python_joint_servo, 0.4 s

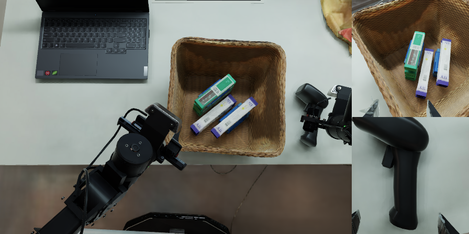R joints -11 103 84 -50 0 2, 408 -375 106, 31 -7 -95, -20 -98 1, 71. L joints -41 83 73 -24 -6 -2, 352 45 246, 69 -46 -56, -55 -83 0, 44. Camera 214 24 914, 23 1 -97, 6 -100 0
right.servo_j([-0.199, 1.803, 1.464, -0.877, 0.004, 0.029])
right.gripper.move(0.071)
left.servo_j([-0.716, 1.445, 1.279, -0.426, -0.098, -0.033])
left.gripper.move(0.044)

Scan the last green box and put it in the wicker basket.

right.servo_j([-0.202, 1.756, 1.483, -0.953, -0.001, 0.027])
right.gripper.move(0.072)
left.gripper.move(0.045)
